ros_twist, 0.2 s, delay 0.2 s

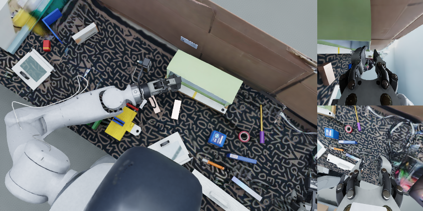R 331 -446 236, 50 18 -85, 34 -94 0, 41. L 460 102 175, 77 -64 -1, 1 -1 100, 17. Camera 185 14 1272, 14 9 -99, 53 -85 0

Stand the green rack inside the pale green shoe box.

right_twist: {linear: {x: 0.000, y: 0.000, z: 0.000}, angular: {x: 0.00, y: 0.00, z: 0.00}}
right_gripper: {position: 0.040}
left_twist: {linear: {x: -0.013, y: 0.032, z: 0.008}, angular: {x: -0.21, y: 0.16, z: 0.20}}
left_gripper: {position: 0.018}
